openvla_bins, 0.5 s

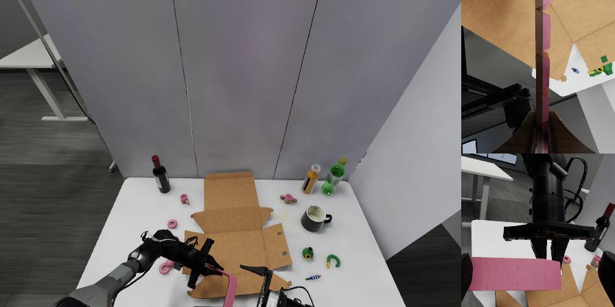R 20 370 608, -92 -24 31, 36 -81 46, 99. L -40 376 712, 75 55 37, 38 -81 44, 8. Camera 945, 1 -71 -71

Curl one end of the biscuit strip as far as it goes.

116 127 159 129 128 128 255 128 128 128 128 128 128 0
